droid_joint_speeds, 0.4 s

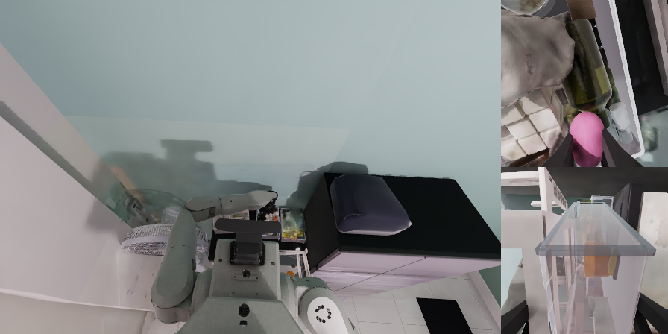R joints 59 -36 32 108 -135 43 72, 75 -234 71, 98 -21 2, 1 -5 -100, 71. L joints 64 12 -95 -76 -35 -39 79, 539 -93 75, 3 14 -99, 31 94 14, 20. Camera -62 -3 1315, 62 1 -78, 5 -100 2

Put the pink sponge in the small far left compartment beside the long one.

[-0.01, -0.04, -0.02, 0.12, 0.03, 0.06, -0.11, 0.67, 0.10, 0.09, 0.10, -0.19, 0.22, 0.10, 0.16, 0.82]
